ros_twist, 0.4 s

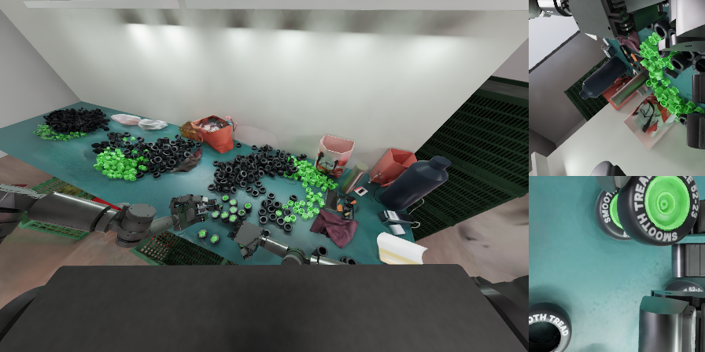R 293 96 66, -5 6 -100, -83 -55 1, 39, tips -59 -66 137, -71 -118 137, -41 -123 129, -6 -90 64. L 413 236 244, 22 -91 35, 29 -29 -91, 54, tips -57 79 131, -66 138 126, -45 168 130, -11 105 32. Base. Camera 59 -1 829, 66 -1 -75, 0 -100 0

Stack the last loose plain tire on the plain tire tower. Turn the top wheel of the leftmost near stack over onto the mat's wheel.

right_twist: {linear: {x: -0.009, y: -0.005, z: -0.034}, angular: {x: -0.12, y: -0.13, z: 0.07}}
right_gripper: {position: 0.035}
right_thumb: {thumb_x: 0.000, thumb_y: 0.000, thumb_z: 0.000}
right_index: {index_x: 0.000, index_y: 0.000, index_z: 0.000}
right_middle: {middle_x: 0.000, middle_y: 0.000, middle_z: 0.000}
right_ring: {ring_x: 0.000, ring_y: 0.000, ring_z: 0.000}
left_twist: {linear: {x: 0.000, y: 0.000, z: 0.000}, angular: {x: 0.00, y: 0.00, z: 0.00}}
left_gripper: {position: 0.057}
left_thumb: {thumb_x: 0.000, thumb_y: 0.000, thumb_z: 0.000}
left_index: {index_x: 0.000, index_y: 0.000, index_z: 0.000}
left_middle: {middle_x: 0.000, middle_y: 0.000, middle_z: 0.000}
left_ring: {ring_x: 0.000, ring_y: 0.000, ring_z: 0.000}
cmd_vel: {linear: {x: 0.000, y: 0.000}, angular: {z: 0.000}}
